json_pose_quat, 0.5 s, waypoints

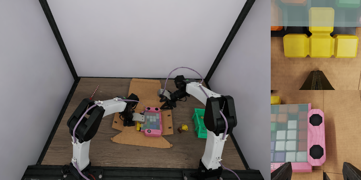R 395 -127 101, 3 62 -78, 100 -7 -2, 55. L 290 62 17, -2 -24 -97, -100 2 1, 0. Camera -130 48 804, 68 0 -73, 2 -100 1
{"right": {"position": [0.395, -0.127, 0.101], "rotation": [0.231, -0.692, -0.642, -0.233], "gripper": 0.055}, "left": {"position": [0.290, 0.062, 0.017], "rotation": [0.091, 0.694, -0.710, 0.080], "gripper": 0.000}}

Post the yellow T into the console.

{"right": {"rotation": [0.231, -0.693, -0.642, -0.234], "gripper": 0.056}, "left": {"position": [0.286, 0.034, 0.019], "rotation": [0.094, 0.691, -0.713, 0.077]}}
